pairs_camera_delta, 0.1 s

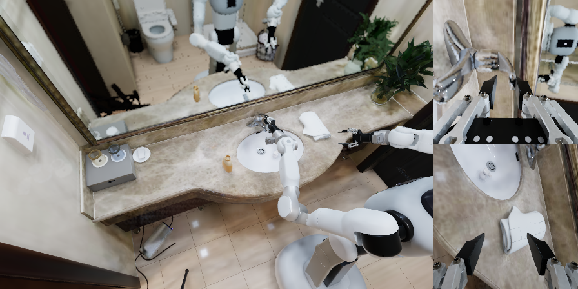R 719 -38 1288, -51 -2 86, -7 -100 -6, 65. L 312 -175 1423, -25 -63 74, -5 -75 -66, 29. Camera 1217, 1 -56 -83

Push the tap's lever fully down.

R: position x=+0 y=+0 z=+0 grip=+1 | L: position x=+1 y=+9 z=+2 rotation rx=-0.2 ry=+0.1 rz=-0.1 grip=-1
